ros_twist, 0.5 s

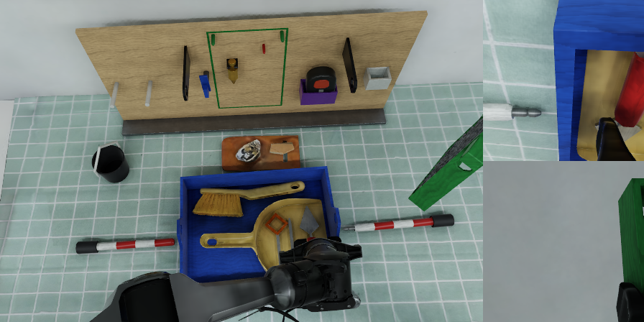R 310 -363 457, 98 21 -4, -8 19 -98, 5. L 222 -122 53, 43 -5 -90, -5 100 -8, 35. Camera 12 -9 858, 45 3 -89, 0 -100 -4

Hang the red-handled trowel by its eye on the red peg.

right_twist: {linear: {x: 0.000, y: 0.000, z: 0.000}, angular: {x: 0.00, y: 0.00, z: 0.00}}
right_gripper: {position: 0.000}
left_twist: {linear: {x: 0.005, y: 0.003, z: -0.044}, angular: {x: 0.01, y: 0.00, z: 0.00}}
left_gripper: {position: 0.035}
